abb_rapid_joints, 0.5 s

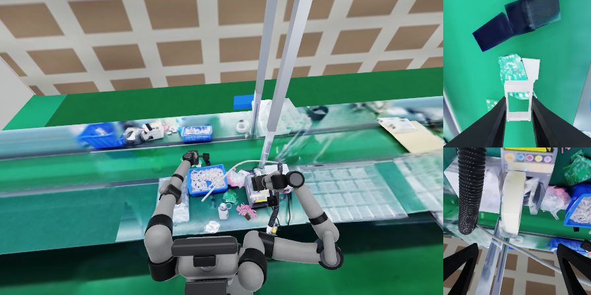R joints 44 95 99 -129 8 -73 -85, 340 -270 312, 51 -7 -86, -9 99 -13, 89. L joints -51 1 -32 -36 -45 15 -57, 658 128 62, 31 -2 -95, -95 -2 -31, 28. Camera -117 -59 1160, 63 0 -78, -4 -100 -3
T_ROB_R: MoveAbsJ [44.1,94.8,98.9,-129.2,8.2,-72.5,-85.1], vmax, fine, tool0;
T_ROB_R: g_MoveTo 89.4;
T_ROB_L: MoveAbsJ [-50.7,0.8,-31.7,-36.4,-45.1,14.9,-57.1], vmax, fine, tool0;
T_ROB_L: g_MoveTo 27.8;

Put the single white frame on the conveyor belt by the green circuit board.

T_ROB_R: g_MoveTo 89.3;
T_ROB_L: MoveAbsJ [-43.7,-4.7,-14.7,-37.7,-65.0,10.6,-58.6], vmax, fine, tool0;
T_ROB_L: g_MoveTo 22.8;
